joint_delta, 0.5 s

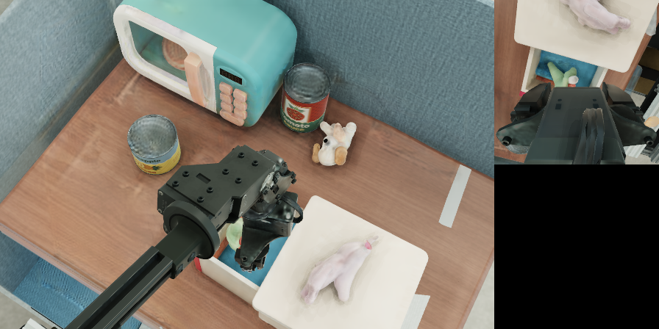R joints -2 -6 22 -1 68 68, 275 -11 151, 5 -4 -100, -94 -35 -3, 56. Camera 88 -125 765, 36 25 -90, 57 -82 0

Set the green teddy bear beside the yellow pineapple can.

R558526543497415757500
